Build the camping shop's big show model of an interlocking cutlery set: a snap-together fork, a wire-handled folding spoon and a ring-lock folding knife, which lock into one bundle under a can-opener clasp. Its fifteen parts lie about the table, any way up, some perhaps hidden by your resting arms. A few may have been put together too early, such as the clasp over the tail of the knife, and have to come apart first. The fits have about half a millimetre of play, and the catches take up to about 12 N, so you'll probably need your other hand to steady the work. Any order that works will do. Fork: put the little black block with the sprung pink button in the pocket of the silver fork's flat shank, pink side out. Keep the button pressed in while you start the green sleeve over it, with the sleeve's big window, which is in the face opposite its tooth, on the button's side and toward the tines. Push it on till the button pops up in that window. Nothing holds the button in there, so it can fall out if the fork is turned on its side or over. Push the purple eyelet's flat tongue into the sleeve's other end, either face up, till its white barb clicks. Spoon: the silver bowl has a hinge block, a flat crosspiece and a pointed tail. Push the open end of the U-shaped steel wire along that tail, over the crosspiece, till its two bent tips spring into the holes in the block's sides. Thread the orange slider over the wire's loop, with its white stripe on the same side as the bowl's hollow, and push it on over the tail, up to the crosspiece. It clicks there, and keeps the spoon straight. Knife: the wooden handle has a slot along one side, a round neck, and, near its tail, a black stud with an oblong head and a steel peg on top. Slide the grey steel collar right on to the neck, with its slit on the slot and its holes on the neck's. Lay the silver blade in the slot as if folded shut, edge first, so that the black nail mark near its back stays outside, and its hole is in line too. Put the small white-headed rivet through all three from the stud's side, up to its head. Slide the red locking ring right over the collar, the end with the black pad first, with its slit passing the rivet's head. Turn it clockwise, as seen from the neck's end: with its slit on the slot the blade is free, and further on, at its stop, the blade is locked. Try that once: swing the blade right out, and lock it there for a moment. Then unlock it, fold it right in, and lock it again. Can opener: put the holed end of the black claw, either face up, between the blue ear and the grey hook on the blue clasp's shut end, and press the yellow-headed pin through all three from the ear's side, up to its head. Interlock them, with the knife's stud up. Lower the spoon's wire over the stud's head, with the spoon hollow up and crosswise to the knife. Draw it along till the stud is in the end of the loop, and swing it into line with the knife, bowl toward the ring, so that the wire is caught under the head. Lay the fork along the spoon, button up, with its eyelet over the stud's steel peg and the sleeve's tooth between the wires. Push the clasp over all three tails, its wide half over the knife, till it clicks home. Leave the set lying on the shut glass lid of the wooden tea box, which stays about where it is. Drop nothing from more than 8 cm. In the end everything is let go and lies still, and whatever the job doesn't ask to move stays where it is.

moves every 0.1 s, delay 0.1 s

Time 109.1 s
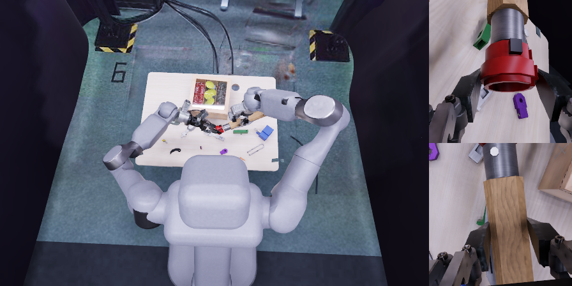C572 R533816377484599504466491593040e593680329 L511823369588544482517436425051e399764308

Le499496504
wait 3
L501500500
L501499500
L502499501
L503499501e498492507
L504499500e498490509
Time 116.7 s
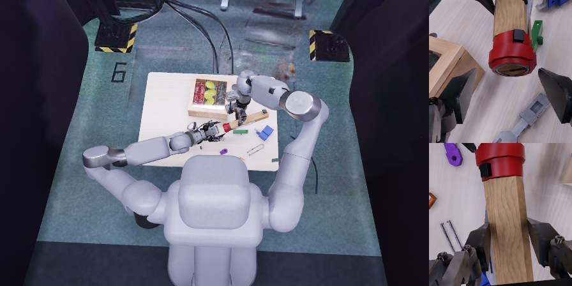C572 R533814375494597477475521595040e581687336 L513816371568557546534532411063e382747303

R501491493504504501490 L499488481515506500500
R501491493504505501490e520493491 L505492481515507500500
R501490493503505501490e519494490 L507493482515506500500
R500490494503504502490 L509494484516506500500e499508490
R499490494504504501490 L510494483516506501500e500509491
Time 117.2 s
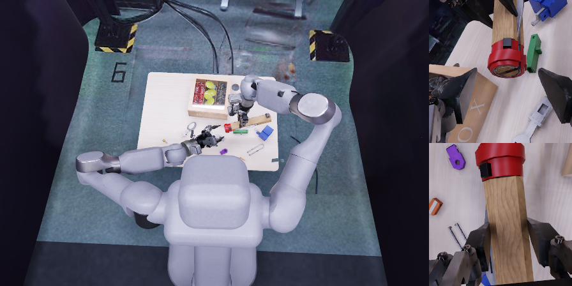C572 R534811372492598483483515597040e590683331 L513808364574541553525557422063e377745298

R500491493504505501490 L510495486515506501500
R500490493504505501490 L513494486515506500500
R501490494503505501490 L513496487516506500500
R500490494503505501490e506484490 L513498487516506500500
R501491494504505501490e504481490 L513498489516506501500
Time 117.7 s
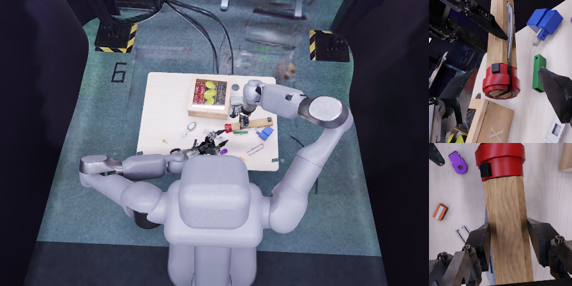C572 R534806368489599490494509599040e596678326 L520803356581522555517581443063e379749296

R504491494504504500490 L514498490516506501500
R504491493504504501490 L514497491516506500500e509514500
R502491493504505501490 L514499491516506500500e509514500
R501491493504505501490e500480489 L514498494516505500500
R500490494504504501490e494476490 L516497495516505501500
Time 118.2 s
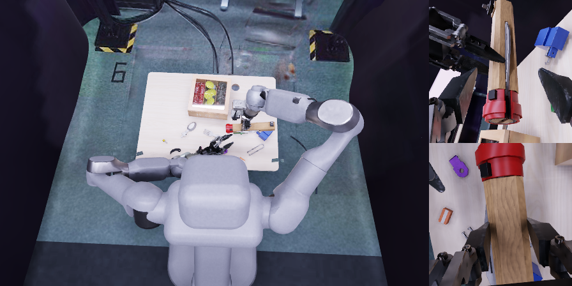C572 R536803365488599497502504600040e600673321 L527801351586507550512593466063e383754297

R505490495504504499490 L516498495516506501500
R504491494504505500490 L516498497517506501500
R501495496502503501490e494484493 L509501501510503501500
R500495497502502501490e487480495 L508501502508502500500
R504494500503502499490 L510498501510503500500
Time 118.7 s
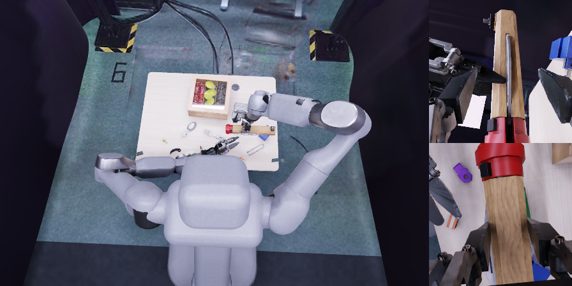C572 R536800362487599503510499599040e598664317 L534799348591494542510599491063e389758302

R503495497502502500490 L511499502510504501500
R501497498e488485496 L506500503506502501500
R500498500502501500490e482482497 L504501504e504506499
R503497502 L505500502502500500500e504506498
R502498500 L506498504
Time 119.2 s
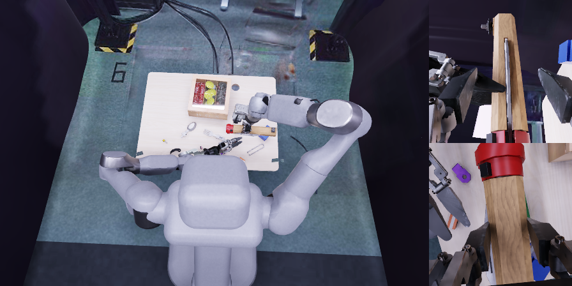C572 R536798361487599505513497599040e593658315 L537799348592491538509600500063e392760304

R500498500501501500490e489489497 L506498504501500499500
R500498500e485487498 L505498504
R502498501 L504499504
R501498501 L503499503
R499499502 L502499503
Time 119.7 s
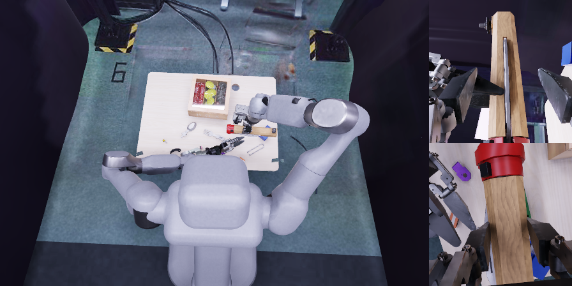C572 R537798360487599505514496599040e589654314 L540798349592490537510599502063e394762304

R500499502e494495499 L501498503
R500499502e495496499 L500498503
R501499503 L500498502
R500500502 L500499502
R500500502 L500499502
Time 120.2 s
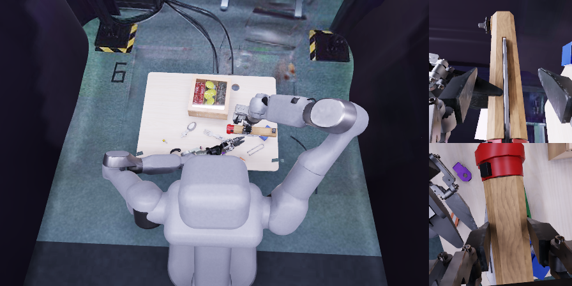C572 R537797360487599506514496599040e588653314 L540798349592490537510600502063e394762305

L500498502
L500498502
L500499502
L500499502
L500498502
L500498502
L500499502
L500499502
L500498502
L500498502
L500499502
L500499502
L500498502
L500498502
L500499502
L500499502
L500498502
L500498502
L500499502
L500499502
L500498502
L507498505501500500460
L513497508502500500460
L511497507502499499462
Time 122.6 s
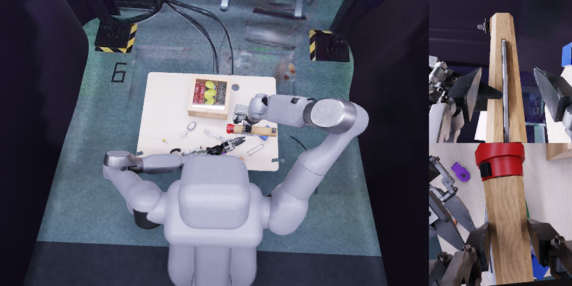C572 R537797360487599506514496599040e588653314 L542798350592490537510600502046e395762305

L508498507501499500481
L509499506500500500492
L510496506
L506498505
L505498505
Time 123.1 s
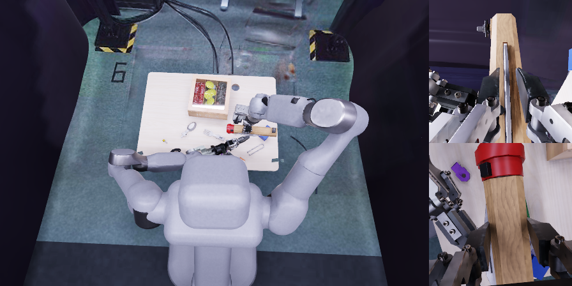C572 R537797360487599506514496599040e588653314 L547798352592490537510599503018e399764307

L505498506
L506497505
L505498505
L505498505
L504498505
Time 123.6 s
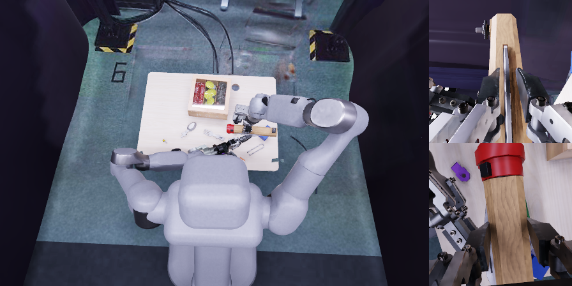C572 R537797360487599506514496599040e588653314 L550797353592490537510599503017e401765309

L502498504
L500499503
L500499503
L500499502
L500499502
L500499502
L500499502
L500498502
L500498502
hold
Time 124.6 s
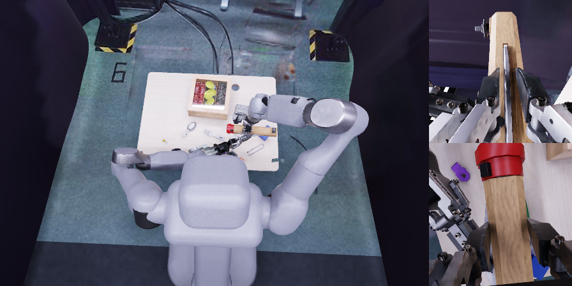C572 R537797360487599506514496599040e588653314 L550797354592490537510599503017e402765309

hold
L501499501500499500495
L501499501500499500495
L500499500500500500494
L500499499500500500495
L500499499500500500495
L500500500500500500495
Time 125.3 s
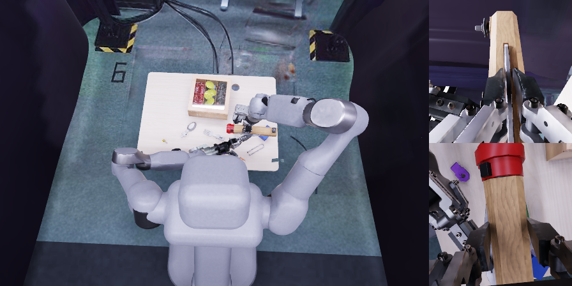C572 R537797360487599506514495599040e588653314 L550797354592490538510599503010e402765309

L500500500500500500495
L500500500500500500495
hold
hold
hold
L500500500500500500507
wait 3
R502499501500499500490 L500500495500502500500
R504499502500497500490 L501500490
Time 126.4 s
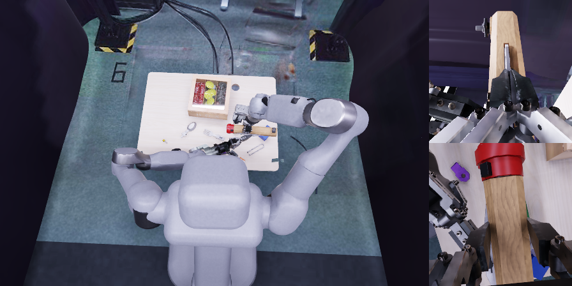C572 R537797360487599506513496599040e588653314 L550797354592490537510599503004e402765309

R507499504500494500490 L500500486501504500500
R509498506500493500490 L501501480500506500500
R511498509500493499490 L499501480501506500500
R511498509500493499490 L498501481501505500500
R510498508500493499490 L497501482500505500500
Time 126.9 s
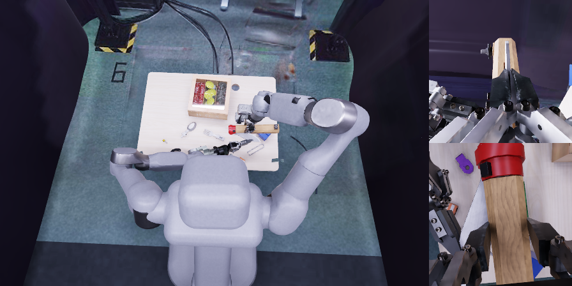C572 R540797361486599503501497600040e588653314 L550797346595489530510599504004e400764309

R510499507500493499490 L497501482500505501500
R510499507500493500490 L495502483501505501500
R510499507500493500490 L494502484501506500500
R510499507500493499490 L493502485501506500500
R509499507500493499490 L493503487501505501500e493497495
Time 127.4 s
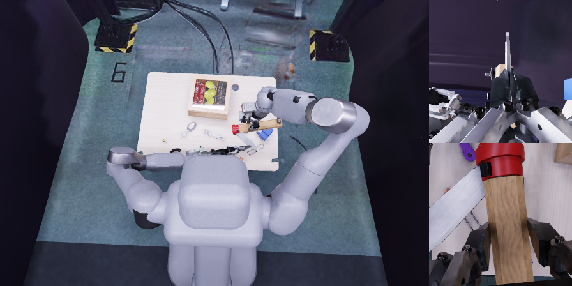C572 R545796363486599499486499599040e588653314 L548797338597489520511599504004e397762308

R509499506499493499490 L492503488500505501500e493497494
R509500506499493499490 L491501490500505500500
R508499507500493500490 L490502492501505500500
R508499507500493500490 L490503492501505500500
R509500506500493499490 L489504493501505501500
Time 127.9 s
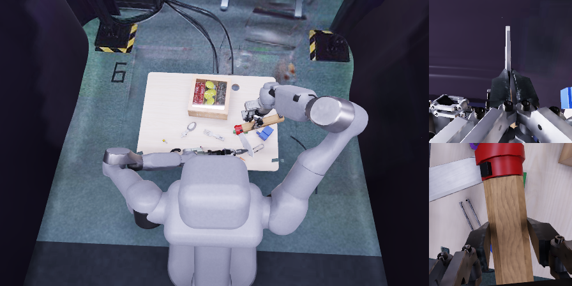C572 R548796364487599496474500597040e588654315 L544798333599489511511599504004e395760308

R509500506500493499490 L489504494501505501500
R508499506499493499490 L489503496501505501500
R508499506499493499490 L489503497500505501500
R508500507500492499490 L488503499500505500500
R508500506500492500490 L488503500501505500500
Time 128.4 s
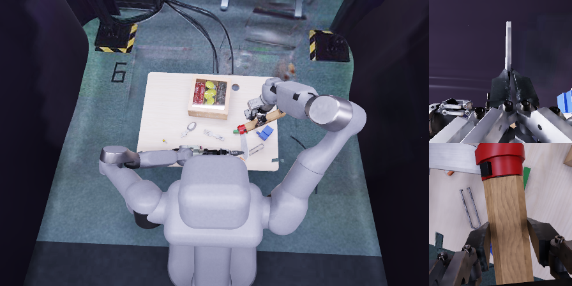C572 R552795366488599492460502591040e588655316 L539798331599489501511599503004e393756309

R508500505500493499490e504505502 L488504501501505501500
R508499505499493499490 L488504502501505501500
R505499505499493500490 L488503504501505501500
R506499506500493500490 L489503506501504501500
R507500505500493500490 L489503507501504501500
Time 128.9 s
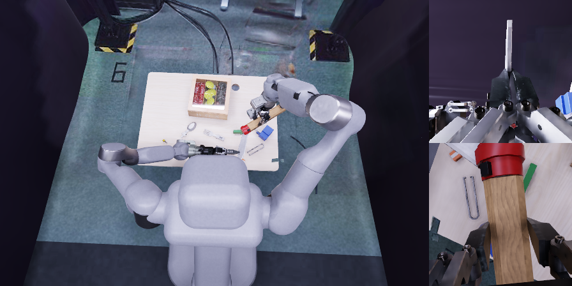C572 R555795368490599489448504585040e588657317 L533799332599489492511599504004e392753311

R507500505499493500490 L490503507501505501500
R507500505499493499490 L491503509501505501500
R506499505500492499490 L492502509501505500500e505499506
R505499504500492499490 L492503510501505500500e505499506
R506499505500494499490 L494502511501504500500
